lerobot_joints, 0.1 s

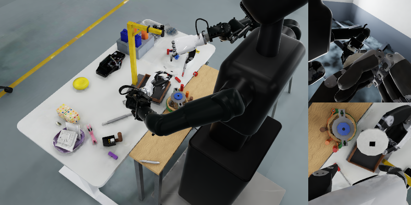R joints 55 -29 32 120 -115 38 -30, 363 -26 287, 15 22 -97, 66 70 26, 71, tips -14 100 193, -13 193 199, -26 128 150, -48 134 143, -69 139 137. L joints -49 22 -20 -52 42 -46 -21, 364 32 235, -43 -81 39, 76 -56 -33, 17, tips 57 136 191, 60 177 200, 60 135 146, 80 139 136, 101 145 128. Camera -145 775 1143, 40 -48 -78, -77 -64 0
{"right_j1.pos": 55.4, "right_j2.pos": -29.1, "right_j3.pos": 32.2, "right_j4.pos": 120.2, "right_j5.pos": -115.2, "right_j6.pos": 38.2, "right_j7.pos": -30.1, "right_grip.pos": 74, "right_thumb_x.pos": -14.1, "right_thumb_y.pos": 99.5, "right_thumb_z.pos": 192.8, "right_index_x.pos": -13.1, "right_index_y.pos": 192.6, "right_index_z.pos": 199.2, "right_middle_x.pos": -26.3, "right_middle_y.pos": 127.5, "right_middle_z.pos": 149.7, "right_ring_x.pos": -47.7, "right_ring_y.pos": 133.9, "right_ring_z.pos": 143.5, "right_little_x.pos": -68.8, "right_little_y.pos": 139.3, "right_little_z.pos": 137.3, "left_j1.pos": -48.8, "left_j2.pos": 22.3, "left_j3.pos": -20.0, "left_j4.pos": -51.6, "left_j5.pos": 41.5, "left_j6.pos": -45.6, "left_j7.pos": -21.0, "left_grip.pos": 18, "left_thumb_x.pos": 57.2, "left_thumb_y.pos": 136.1, "left_thumb_z.pos": 190.6, "left_index_x.pos": 60.1, "left_index_y.pos": 176.6, "left_index_z.pos": 200.2, "left_middle_x.pos": 59.8, "left_middle_y.pos": 135.4, "left_middle_z.pos": 146.1, "left_ring_x.pos": 79.7, "left_ring_y.pos": 139.3, "left_ring_z.pos": 136.2, "left_little_x.pos": 100.6, "left_little_y.pos": 144.6, "left_little_z.pos": 128.3}

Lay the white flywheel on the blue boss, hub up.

{"right_j1.pos": 55.3, "right_j2.pos": -27.4, "right_j3.pos": 31.5, "right_j4.pos": 119.4, "right_j5.pos": -116.0, "right_j6.pos": 37.6, "right_j7.pos": -30.5, "right_grip.pos": 80, "right_thumb_x.pos": -14.1, "right_thumb_y.pos": 100.0, "right_thumb_z.pos": 192.8, "right_index_x.pos": -13.2, "right_index_y.pos": 192.2, "right_index_z.pos": 199.3, "right_middle_x.pos": -26.3, "right_middle_y.pos": 127.5, "right_middle_z.pos": 149.7, "right_ring_x.pos": -47.7, "right_ring_y.pos": 133.9, "right_ring_z.pos": 143.5, "right_little_x.pos": -68.8, "right_little_y.pos": 139.3, "right_little_z.pos": 137.3, "left_j1.pos": -48.8, "left_j2.pos": 22.3, "left_j3.pos": -20.0, "left_j4.pos": -51.6, "left_j5.pos": 41.5, "left_j6.pos": -45.6, "left_j7.pos": -21.0, "left_grip.pos": 0, "left_thumb_x.pos": 57.2, "left_thumb_y.pos": 135.9, "left_thumb_z.pos": 190.6, "left_index_x.pos": 60.1, "left_index_y.pos": 176.6, "left_index_z.pos": 200.2, "left_middle_x.pos": 59.8, "left_middle_y.pos": 135.4, "left_middle_z.pos": 146.1, "left_ring_x.pos": 79.7, "left_ring_y.pos": 139.3, "left_ring_z.pos": 136.2, "left_little_x.pos": 100.6, "left_little_y.pos": 144.6, "left_little_z.pos": 128.3}
